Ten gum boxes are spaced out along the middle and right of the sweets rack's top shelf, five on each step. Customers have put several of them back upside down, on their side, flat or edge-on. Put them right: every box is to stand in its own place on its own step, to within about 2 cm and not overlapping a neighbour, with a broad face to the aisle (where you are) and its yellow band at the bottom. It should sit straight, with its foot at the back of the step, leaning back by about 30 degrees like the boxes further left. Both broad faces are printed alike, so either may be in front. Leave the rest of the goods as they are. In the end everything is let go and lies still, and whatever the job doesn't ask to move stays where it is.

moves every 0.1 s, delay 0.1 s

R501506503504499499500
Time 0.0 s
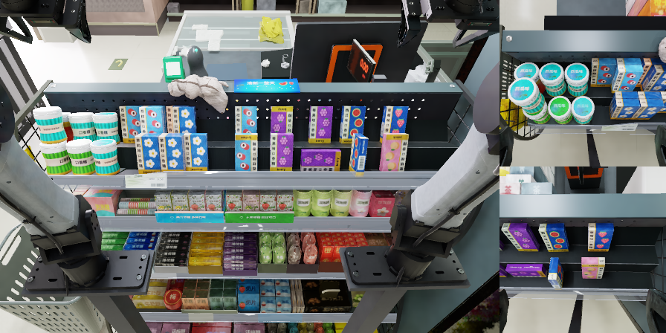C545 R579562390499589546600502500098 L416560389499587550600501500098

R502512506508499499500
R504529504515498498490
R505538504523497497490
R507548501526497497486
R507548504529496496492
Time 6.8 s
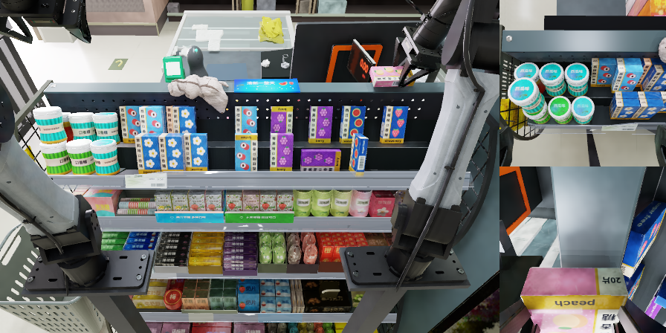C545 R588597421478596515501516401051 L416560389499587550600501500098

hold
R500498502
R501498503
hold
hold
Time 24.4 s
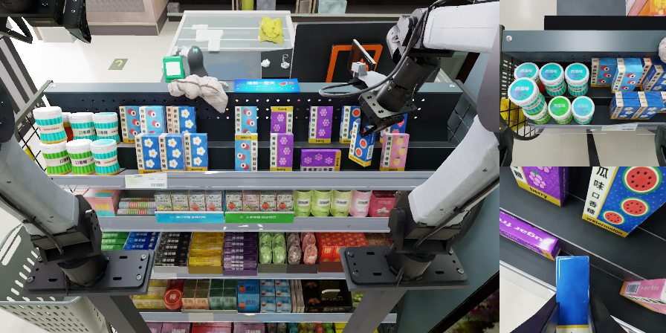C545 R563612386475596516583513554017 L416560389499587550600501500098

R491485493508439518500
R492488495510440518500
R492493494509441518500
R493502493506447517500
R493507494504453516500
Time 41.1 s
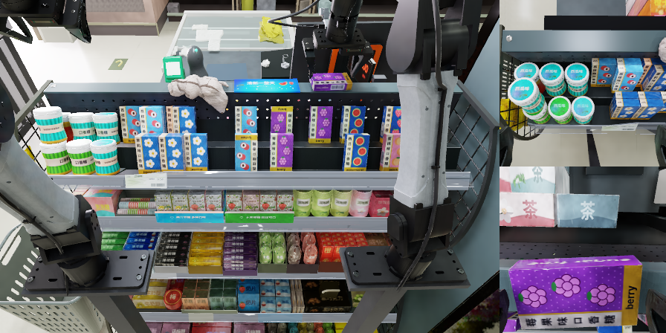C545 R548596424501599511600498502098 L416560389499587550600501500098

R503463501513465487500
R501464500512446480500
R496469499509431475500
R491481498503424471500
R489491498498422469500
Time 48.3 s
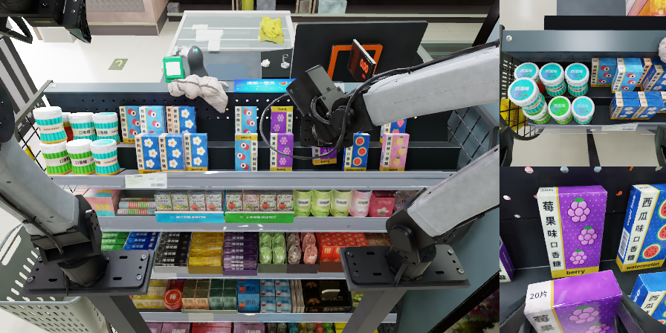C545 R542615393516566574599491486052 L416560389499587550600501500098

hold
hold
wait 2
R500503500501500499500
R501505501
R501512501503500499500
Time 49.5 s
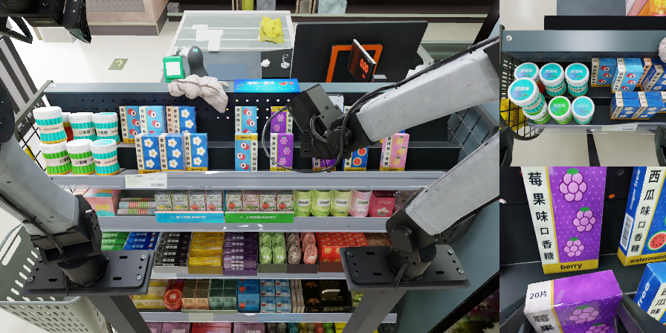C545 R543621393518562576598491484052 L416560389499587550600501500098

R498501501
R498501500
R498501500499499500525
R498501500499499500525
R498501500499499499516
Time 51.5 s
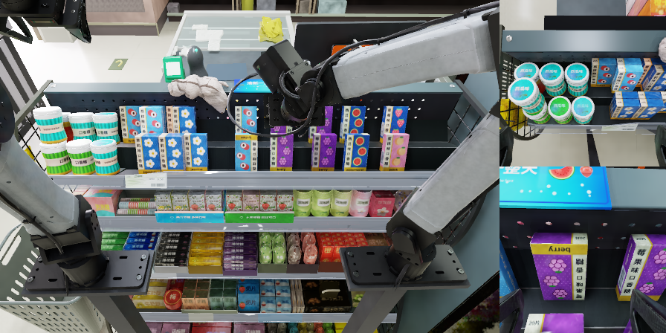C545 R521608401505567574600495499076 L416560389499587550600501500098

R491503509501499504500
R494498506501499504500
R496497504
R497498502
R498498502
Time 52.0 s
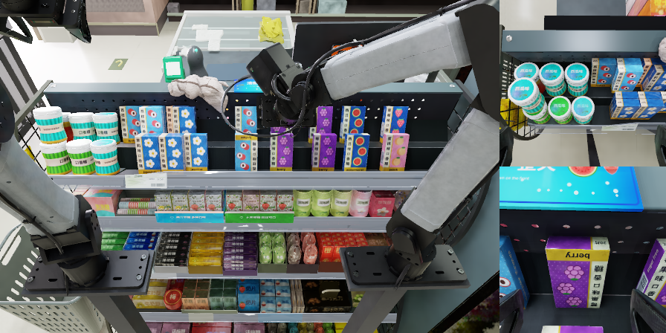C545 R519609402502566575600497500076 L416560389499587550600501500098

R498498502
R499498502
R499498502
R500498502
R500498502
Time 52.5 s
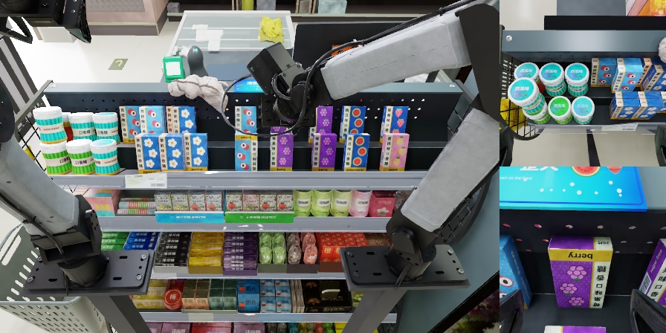C545 R519609402501567575600498500076 L416560389499587550600501500098

R500498502
R499498501
R499498501
hold
hold
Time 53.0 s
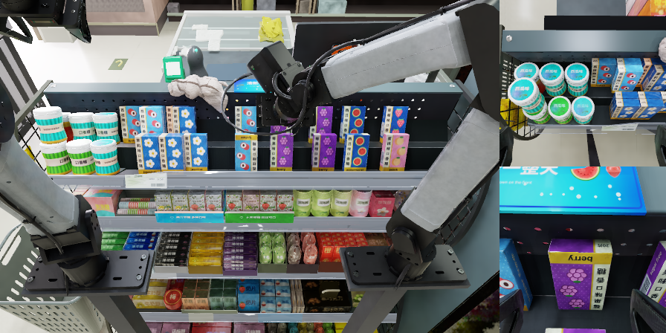C545 R519609403501566575600498500076 L416560389499587550600501500098

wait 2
R500503501
R500507503500500499500
R500514509
R501520515499499498500
R502523519
R501522520
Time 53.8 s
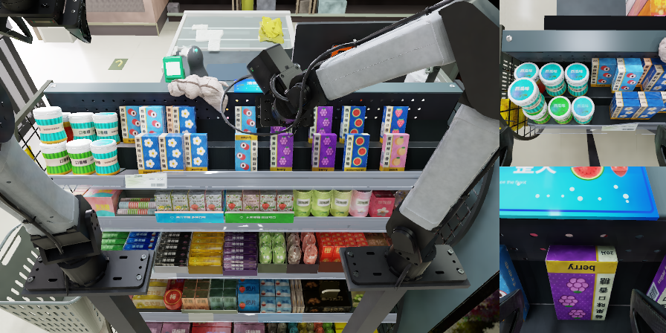C545 R519612406502566575600497500076 L416560389499587550600501500098

R499516515500499500500
R498511511
R498505506501500501492
R499502504501500501492
R499501502501500501486
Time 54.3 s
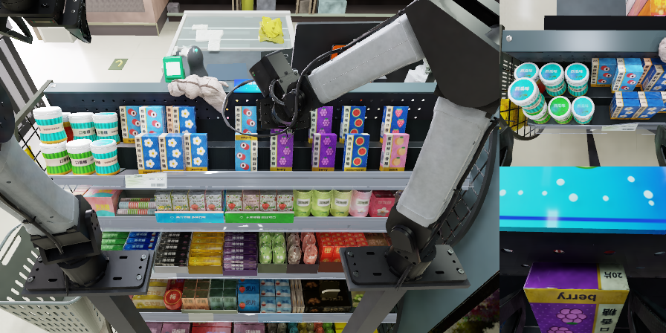C545 R519617411502567575600497500071 L416560389499587550600501500098

R500502501500500500491
R501503500500500500481
R501503500499500500485
R501503500499500500492
R501503500
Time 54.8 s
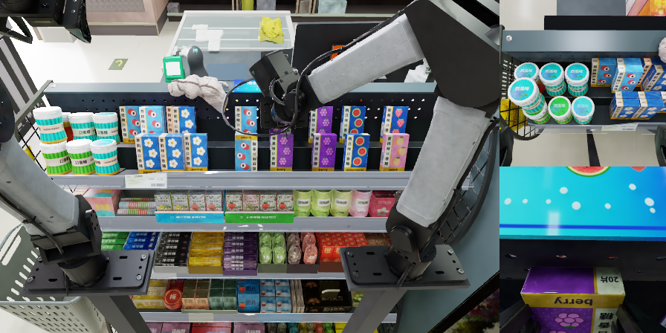C545 R519617411502566575600498500050 L416560389499587550600501500098

R501503500
R501503500
R503498498500500499507
R505493497501501497500
R506477495504501497500
R507461492507501496500
R507447488508503500500
R505436487509505505500
R500445485500511516500
R500459483490517526500
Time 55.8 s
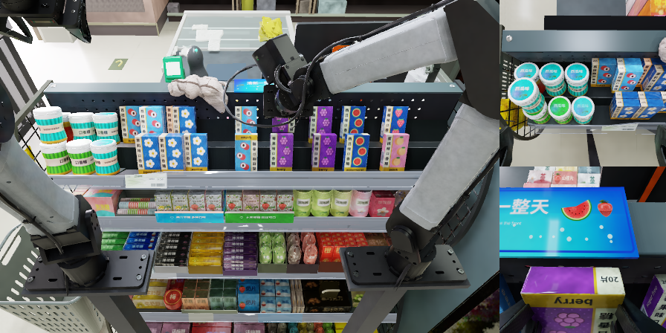C545 R520604409502562578600500498049 L416560389499587550600501500098

R508476485478524534500
R516489484469528540500
R531491489464533540500
R536492489462535539500
R537493488460537535500
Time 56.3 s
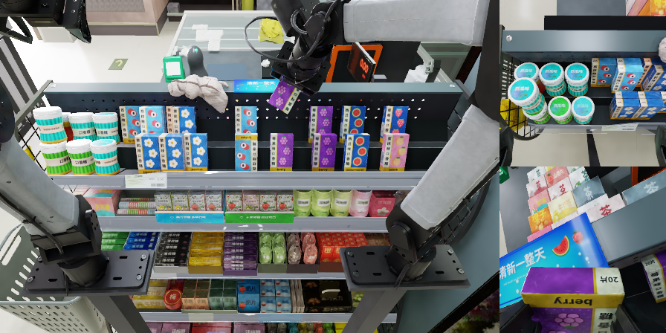C545 R526592412494578563585537463049 L416560389499587550600501500098

R536495486458538533500
R535495486456540529500
R535493486456541527500
R533499491458539522500
R532506494461538519500
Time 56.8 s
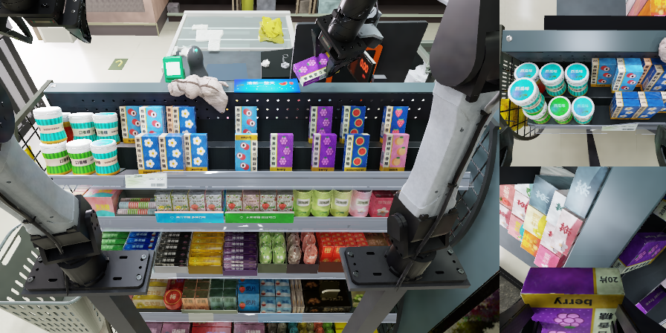C545 R544587419484593532535536413049 L416560389499587550600501500098

R523519494468528513500
R515527492475519508500
R504524485483509504500
R498516485489504502500
R495506485493501501500
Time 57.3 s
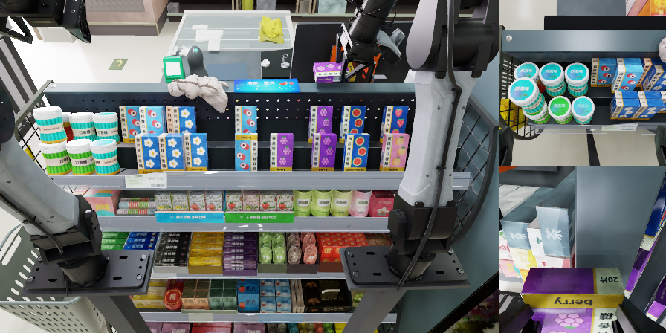C545 R555596425478597511502512401049 L416560389499587550600501500098

R495503484494501501500
R495502485495501501500
R495501486495501501500
R496499486495500500500
R495498486495500500500
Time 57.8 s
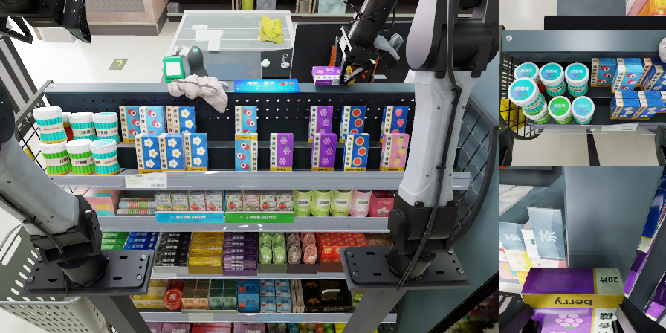C545 R555598424477597510501510401049 L416560389499587550600501500098

R497498488496500500500
R497498489497500500500
R497498491
R498496494
R499494497
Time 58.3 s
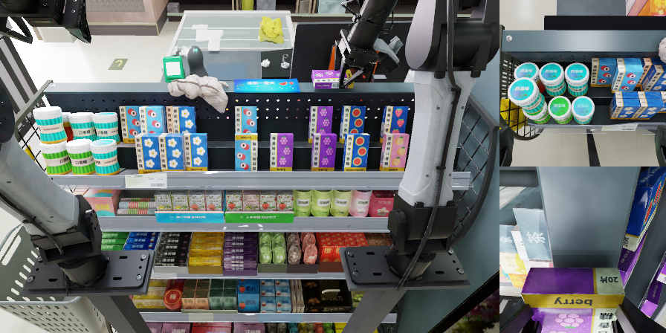C545 R554599422477597506501506400049 L416560389499587550600501500098

R500494499
R500496500
hold
hold
hold
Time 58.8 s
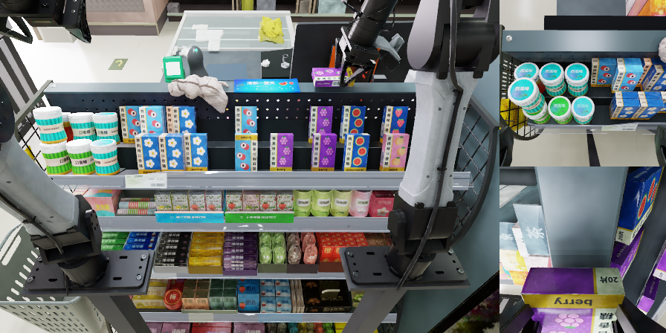C545 R554597421477597507501507400049 L416560389499587550600501500098

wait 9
R500502501499500500500
R499504500
R499508499497500500500
R499512499495500500500
R500513499495500500500
R500514499494501500500
R500512499495501500500
R500510499495500500500
R500508499496500500538
R500508499496500500538
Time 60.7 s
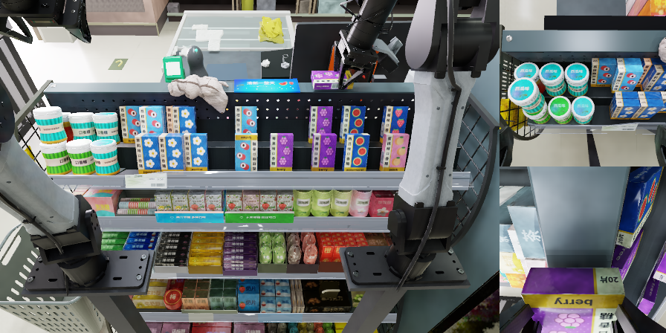C545 R554599421477597505501505400057 L416560389499587550600501500098

R500507499497500500521
R501506500
R501503500
hold
R501493499501499499500
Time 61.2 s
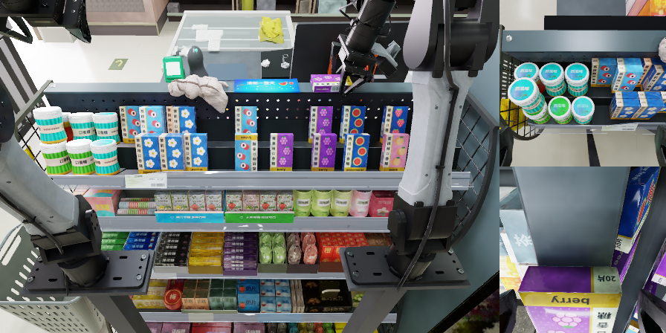C545 R554601420477597501501502400086 L416560389499587550600501500098

R502486498503497499500
R502472499509486496500
R502460499515475493500
R500458500520455488500
R499460500524439482500
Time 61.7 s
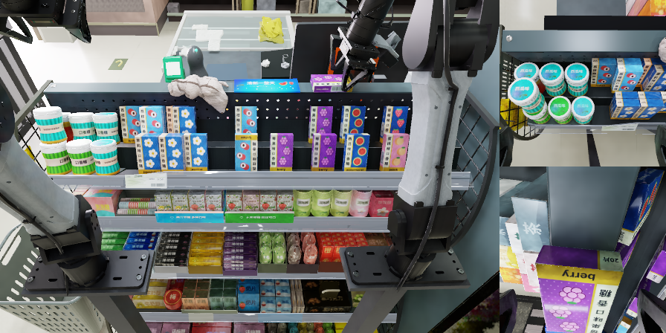C545 R553595421479598504514508401086 L416560389499587550600501500098

R498470499522429479500
R498478500520424476500
R500484502517422475505
R500486503515422474505
R500485503512422473506
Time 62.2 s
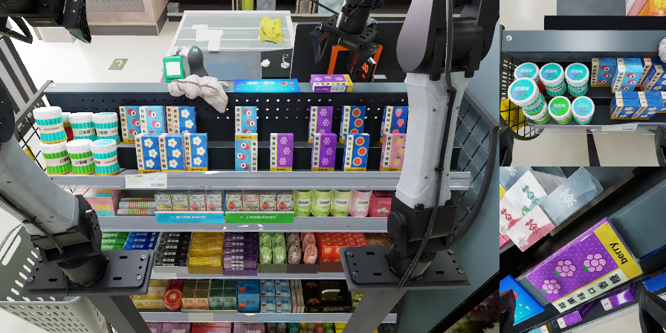C545 R549590421492599511585512449089 L416560389499587550600501500098

R500484504511421473500
R499484504508421472505
R500484505506421472500
R499483505504422472500
R499484506501422472500
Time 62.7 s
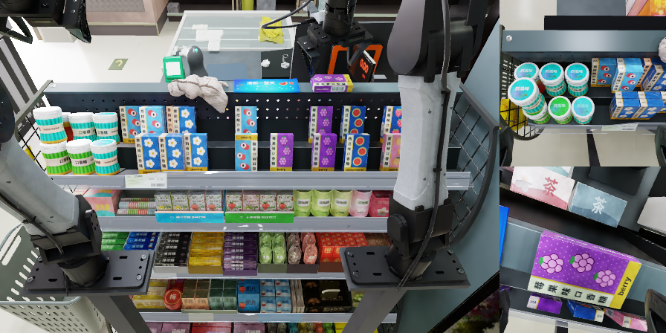C545 R546590420508599515590486541097 L416560389499587550600501500098

R498485506499425472500
R496486507497427472500
R495495506495438476500
R495504505493449480500
R498516504493468487500
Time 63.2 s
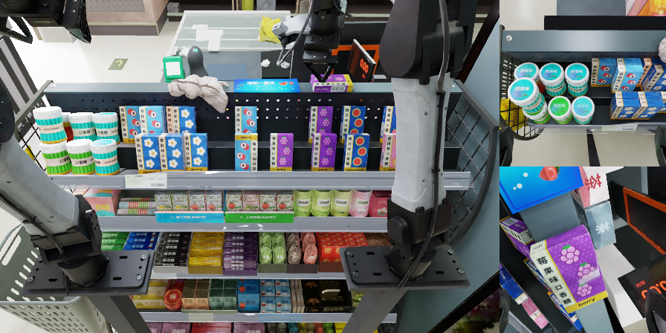C545 R543588420520596521520474594097 L416560389499587550600501500098

R499527504493483493500
R501533504494492496500
R500534505495497498500
R500526505497499499500
R500518505
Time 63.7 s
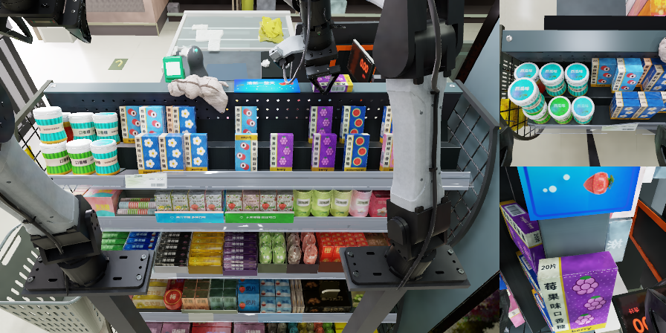C545 R542597420525596516500484599097 L416560389499587550600501500098

R501510504
R501507503
R501505503
R501504502
R501504501
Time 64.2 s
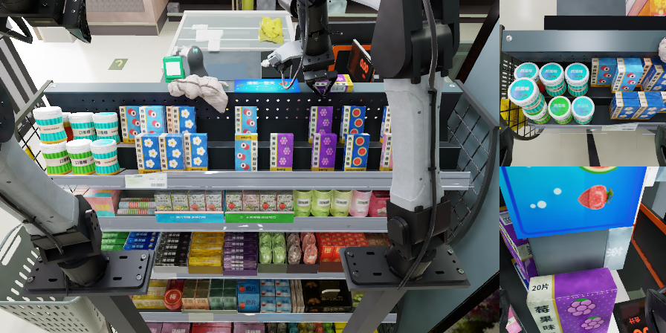C545 R542600421524596516500483599097 L416560389499587550600501500098

R501504501
R501503501
hold
hold
hold
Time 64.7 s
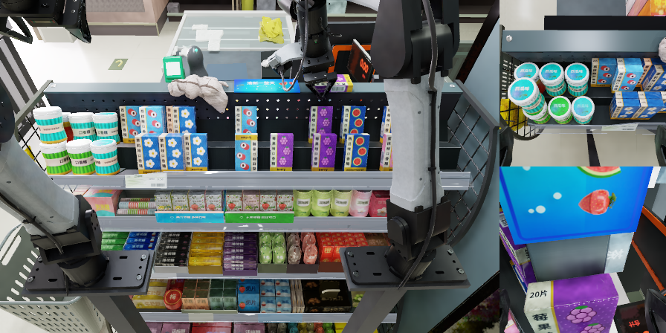C545 R542601421524596516499484599097 L416560389499587550600501500098

hold
hold
R501499499500500500460
R501500499500500500460
R500499499500500500467
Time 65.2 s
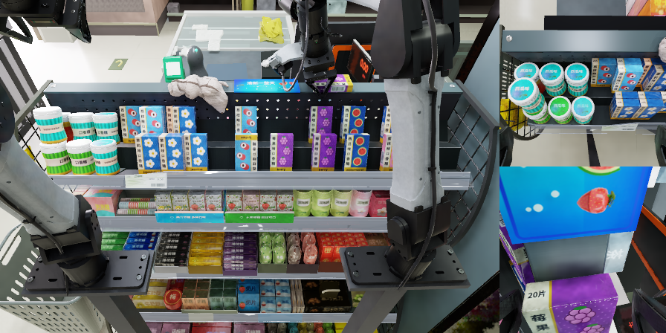C545 R542601421525596516499484599068 L416560389499587550600501500098

R500498500500500500488
R500498500500500500492
R500498500500500500493
R500498500500500500493
R500498500
R500490501503502500490
R500482501505503500490
R496466501515513502504
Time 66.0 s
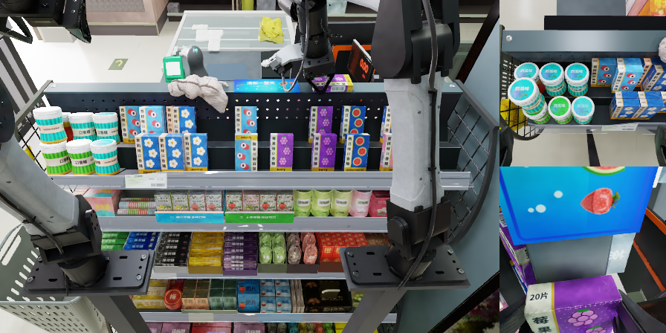C545 R542601421524596516499484599052 L416560389499587550600501500098

R494451501525522505500
R487449499536535513500
R479453499545544520500
R476470497546549526500
R474483501545551530500
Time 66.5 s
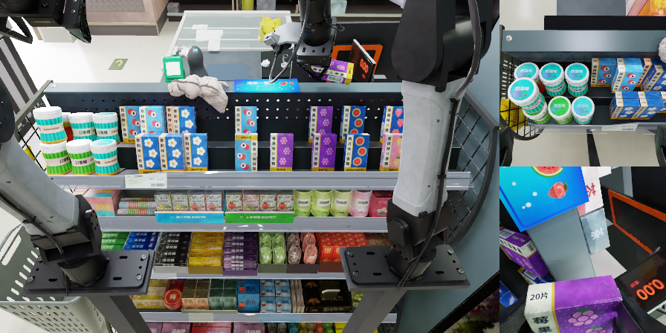C545 R538589417523590536530458586052 L416560389499587550600501500098

R474489505545550535500
R474488506545549539500
R474482505547547543500
R473476506548545547500
R472479505547541549500
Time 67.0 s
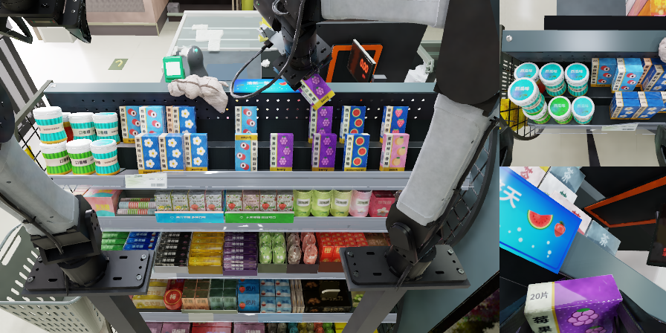C545 R530591412521577561580451534052 L416560389499587550600501500098

R472484504545537551500
R476499503537528542500
R481510503529521534500
R487509506521513523500
R491505507515508515500
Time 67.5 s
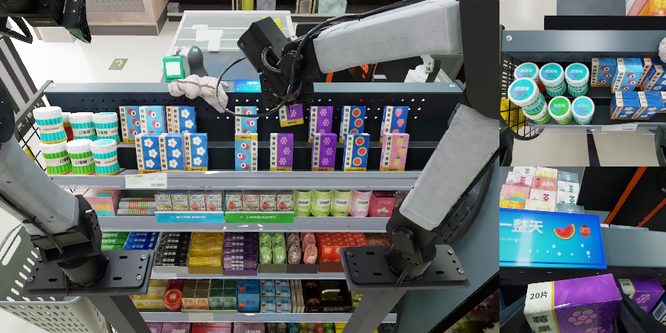C545 R522599408517560578598482493052 L416560389499587550600501500098

R492495509512505510500
R493492508510504507500
R495492506509504505500
R496493505508503504500
R497495504507503503500
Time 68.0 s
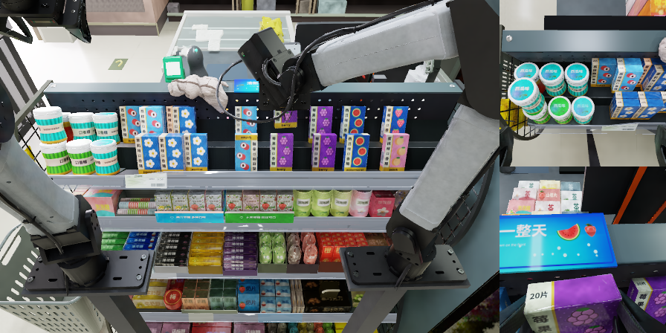C545 R521600409515556581599490489052 L416560389499587550600501500098

R498496504506503503500
R498496503505503503500
R498496503504502502500
R499497502
hold
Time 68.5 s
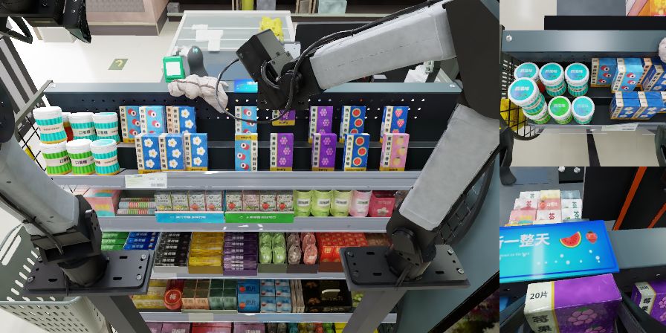C545 R520599410515552584599494486052 L416560389499587550600501500098

hold
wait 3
R500503500
R499505500
R499512501
R499518501
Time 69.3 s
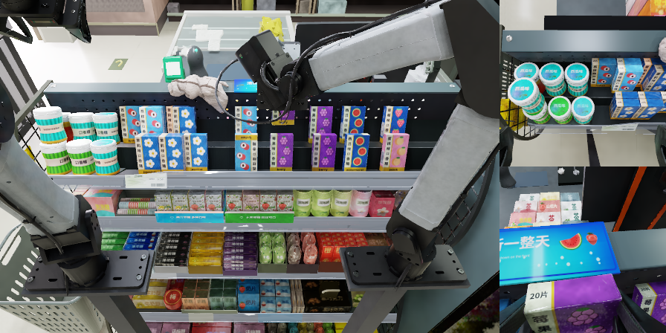C545 R520599410516551584599493486052 L416560389499587550600501500098

R499523501
R499524501
R498522502
R497519503502500503500
R496512504502500503500
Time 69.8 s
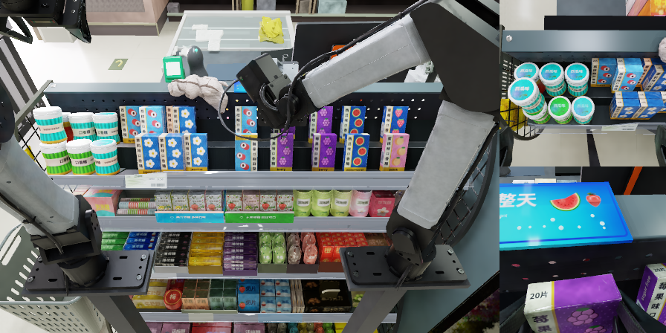C545 R521610409517553583599491486052 L416560389499587550600501500098

R496506504502500503500
R497501503502500503500
R499501502
hold
hold
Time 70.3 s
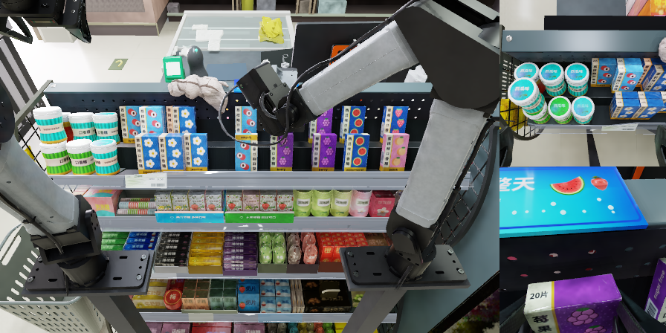C545 R520613410516551584599493485052 L416560389499587550600501500098

R499500501500500501525
R500500501500500501525
R500500501499500500515
hold
hold
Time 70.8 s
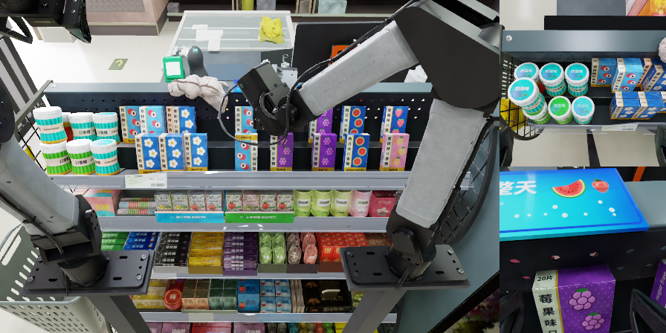C545 R520613410516551585599494485076 L416560389499587550600501500098

hold
R502498493497500498500
R506495486495501497500
R499487474494501499500
R489476464494500502500
R470478455494497506500
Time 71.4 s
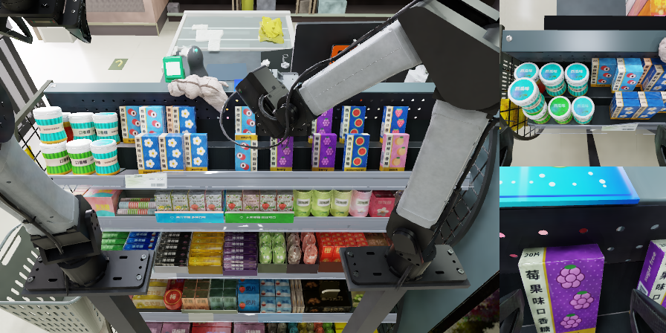C545 R520614405518556581598490486076 L416560389499587550600501500098

R461489450493496507500
R459504449491495505500
R459512451490494504500
R469514466492495502500
R478512478494496501500
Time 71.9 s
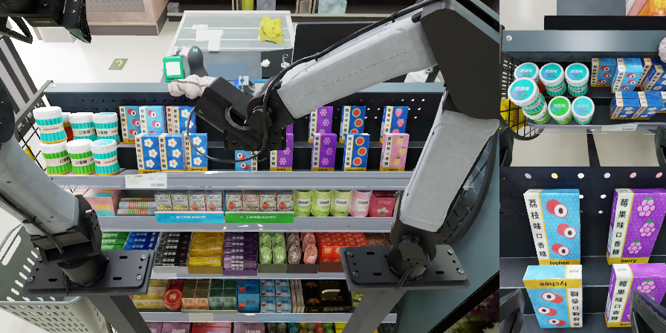C545 R500612385503564577600498499076 L416560389499587550600501500098

R490509495496499500500
R495507505
R497503506
R498500505
R497497503
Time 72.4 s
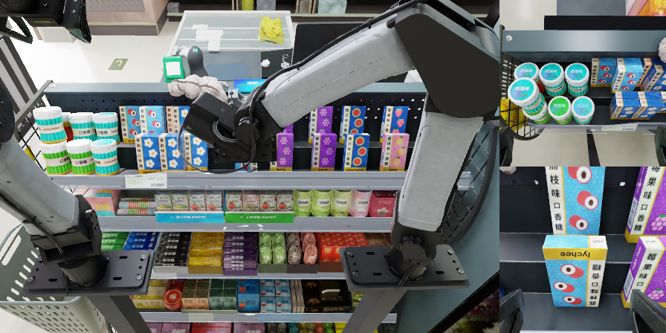C545 R498616384503566575600497499076 L416560389499587550600501500098

R497497502
R497497502
R497497502
R498497502
R499498502
hold
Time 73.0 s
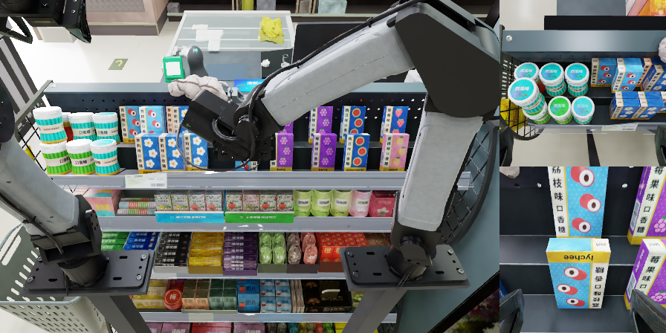C545 R497616385502566575600498499076 L416560389499587550600501500098

hold
hold
hold
R499503501501499500500
R499507503501499499500
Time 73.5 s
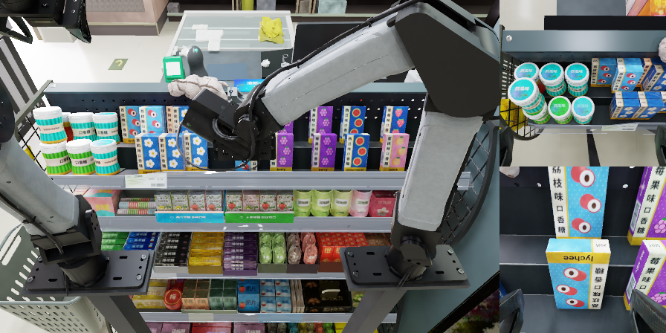C545 R497616385502567575600497500076 L416560389499587550600501500098

R499513509
R501521514500499498500
R503525518
R503526518
R503522513
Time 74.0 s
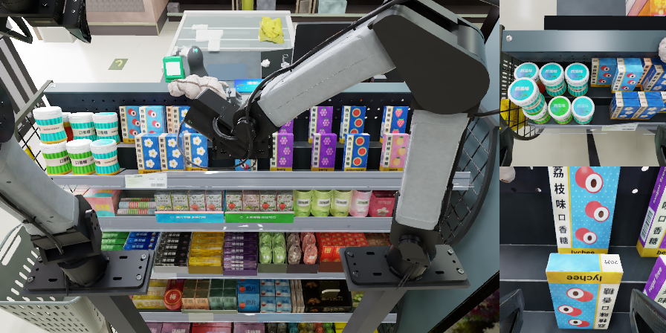C545 R497619390502566575600498500076 L416560389499587550600501500098

R502517508500499500500
R502511503500500500492
R503509500500500500492
R504509498499500499487
R505509497499500498491
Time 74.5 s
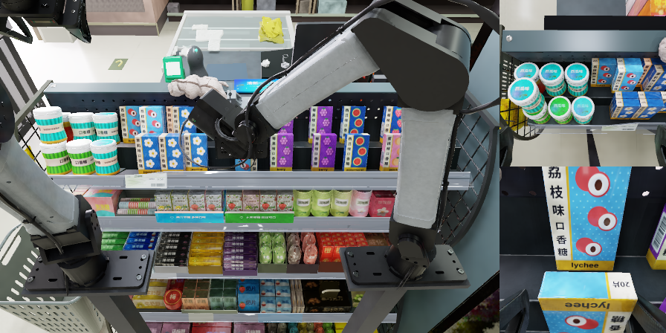C545 R496622394501565576600499500065 L416560389499587550600501500098

R505509497499500498481
R505509496499500498485
R505508497499500498492
R504508497499500498494
R504507496498500498494
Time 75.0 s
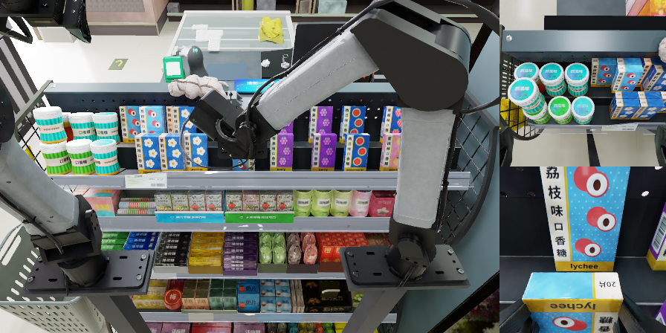C545 R496623394501565576600500500052 L416560389499587550600501500098

R504507496498500498494
R508504493496500496504
R512500489495501495500
R513485484491504499500
R513470479487508504500
R515457481480515516500
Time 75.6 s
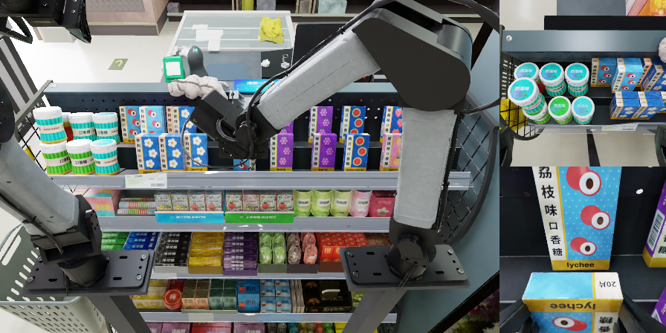C545 R498622393503567575600500497052 L416560389499587550600501500098

R513447487478521528500
R523444502477528536500
R536448514476532539500
R549456519474535536500
R552459518473535534500
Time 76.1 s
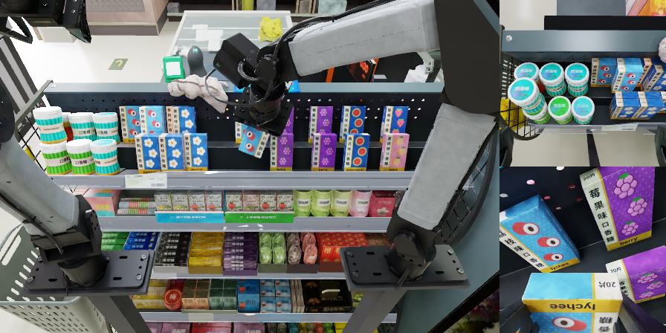C545 R509609395498585553590525464052 L416560389499587550600501500098

R550458516473536531500
R549455515473536529500
R549455515472538526500
R550461516470538524500
R550474518470537520500
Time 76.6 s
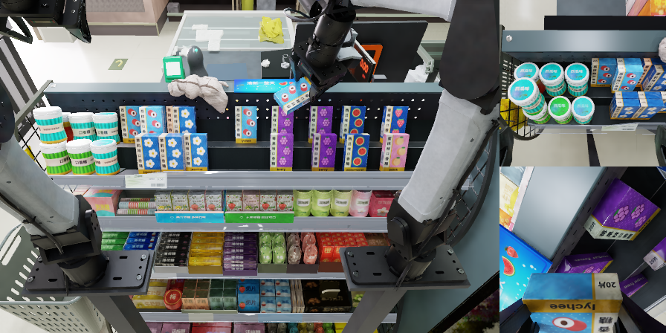C545 R534595409487595528545531416052 L416560389499587550600501500098

R549481520472536517500
R537496518479527513500
R526507514485520509500
R511510502490510505500
R501505498495504503500
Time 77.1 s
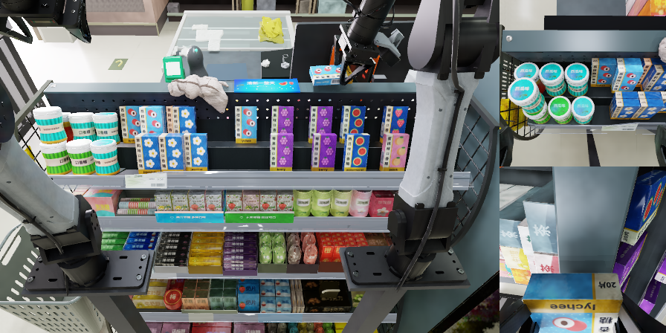C545 R555598422479598506502507400052 L416560389499587550600501500098

R497495497
R497490497
R497490498
R497489498
R497489498
